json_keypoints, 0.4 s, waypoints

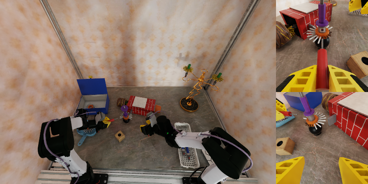R 306 1 98, 54 69 -48, 70 -69 -21, 54. L 327 253 85, 39 -84 -38, -90 -43 0, 15. Camera -86 24 823, 69 3 -72, 4 -100 -1
{"right": {"points": [240.8, -82.0, 155.1, 279.7, 26.6, 105.4, 331.4, -24.2, 90.1]}, "left": {"points": [279.4, 353.5, 129.8, 310.8, 245.3, 84.6, 342.7, 260.4, 84.6]}}

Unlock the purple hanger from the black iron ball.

{"right": {"points": [263.1, -40.1, 151.5, 306.6, 75.5, 128.3, 364.4, 28.3, 122.1]}, "left": {"points": [279.9, 353.1, 130.3, 317.4, 248.2, 84.6, 335.6, 256.7, 84.6]}}
